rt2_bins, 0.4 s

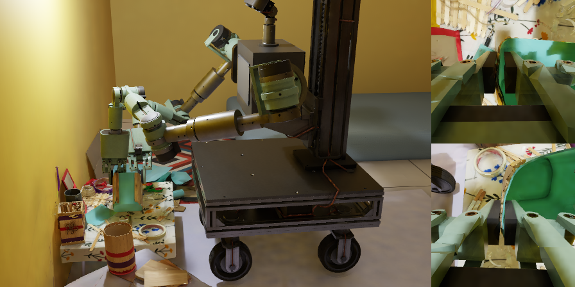R 491 -64 120, 0 61 -79, 99 -10 -8, 4. L 589 -66 122, 9 -11 -99, -99 -8 -8, 8. Base. Head 0 58. Camera 445 1644 876, -13 -93 -34, -99 13 0

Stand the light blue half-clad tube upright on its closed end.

0 128 128 128 127 128 129 254 127 127 127 128 128 125 255 128 128 128 128 128
